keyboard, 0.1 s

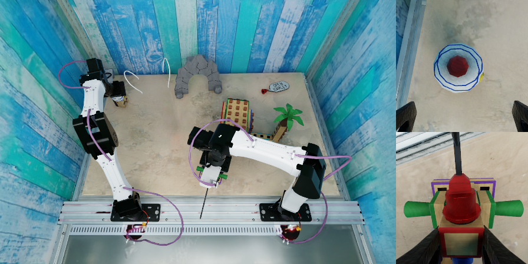R 38 791 287, -8 100 -2, -95 -7 30, 31. L -421 806 677, -7 87 49, 98 -1 17, 87. Camera 943, -2 87 49, 100 2 0

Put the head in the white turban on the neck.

R> f1 x31
